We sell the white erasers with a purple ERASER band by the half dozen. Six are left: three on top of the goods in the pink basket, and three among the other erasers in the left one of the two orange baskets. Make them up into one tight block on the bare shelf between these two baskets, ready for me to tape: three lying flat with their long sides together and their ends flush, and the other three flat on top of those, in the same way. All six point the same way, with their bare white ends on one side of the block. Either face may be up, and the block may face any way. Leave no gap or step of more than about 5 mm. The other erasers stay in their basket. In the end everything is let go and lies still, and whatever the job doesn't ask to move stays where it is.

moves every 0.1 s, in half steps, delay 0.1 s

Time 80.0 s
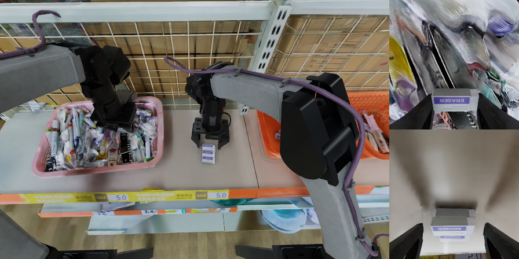C558 R511638318499596472600499492061 L446619323502600499600498492041

L501502498499498502493
L501502498498498499493
R499470502505500504500 L500478497506498499504
R496442505510500507500 L500452497512500497500
R508408506512502507500 L514428495512500497490
R522376511514502508500 L528404493510500497490
R541374515517504507491 L552410491510500497504
R561386522521504508491 L570428487507498498500
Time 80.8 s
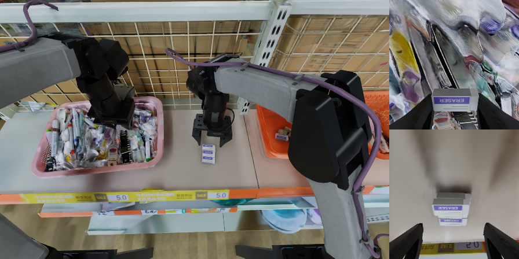C558 R513627319496597475600501491058 L449611325503600502600498491041

R577406520521504505495 L576452474
R559438511516500502500 L551466478
R559450511519500501500 L551476485500494500500
R564452515523498502500 L557486487499494502500
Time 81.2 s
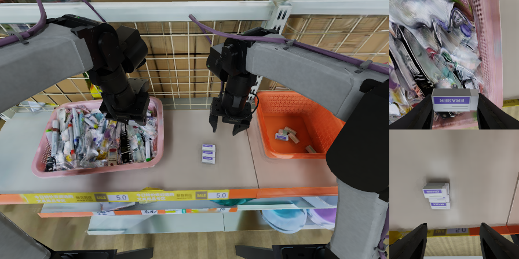C558 R523617321493598482599505486053 L460607321503600503599497489041

R577444517529500504500 L571488488499494502490
R555446526530498507500 L558488488500496500504
R561448532528498503500 L556488489
R563456532526498499500 L557492487502494501500
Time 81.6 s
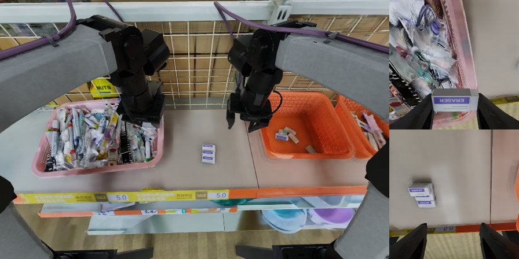C558 R533611322491599490598508484053 L470607320503600501599497488041

R578460525522498497500 L571494488502494501490
R562462521520498497500 L556494489502494501504
R566462522520498497500 L554498488
R572468521516496495500 L554500488502494501500
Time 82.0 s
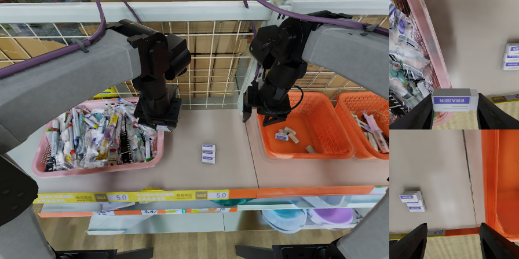C558 R544608325492600495598507482053 L480609318502600500599498488041

R586470519516498492500 L567504487502494501490
R568472516515498493500 L553502489
R570482512512496491500 L552508486502496501504
R573492509509496492500 L552512486
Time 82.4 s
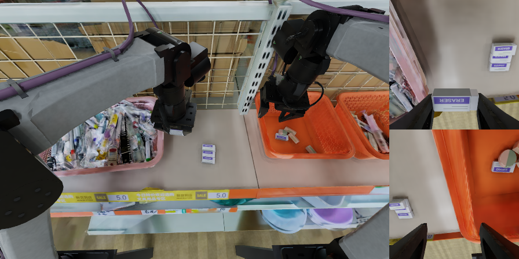C558 R555607327494600497598505480053 L489612316502600499599498487041

R584502510506496492500 L564516488502494501500
R585520513506498492500 L571526485
R574538517507498490500 L573532485
R560554517507496490500 L568534486
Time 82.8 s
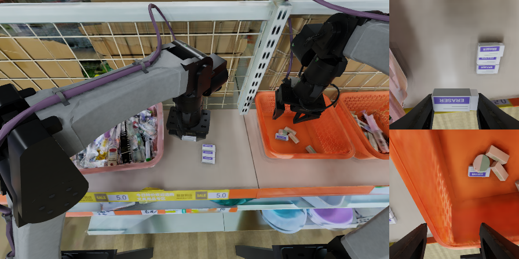C558 R567612327496600494597502477053 L498618313500600497599500487041

R545566520509496492500 L563536492504494498500
R534570525509496494500 L555536496504494495500
R525570526511498496500 L548532498504496495500
R523558527511498496500 L540522500504496495500
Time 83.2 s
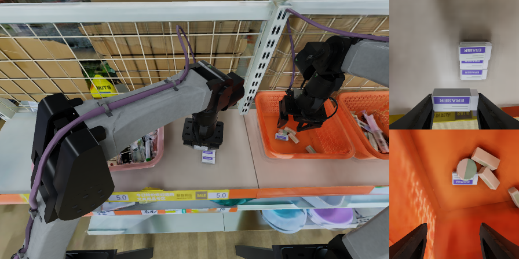C558 R572624326498600493597500478053 L506627311498600496599501488041

R517546525511498496500 L534518501506496495500
R515536526511498496500 L529514501506496495500
R515532523511498496500 L524514501506498495500
R514530518508498496500 L517518497
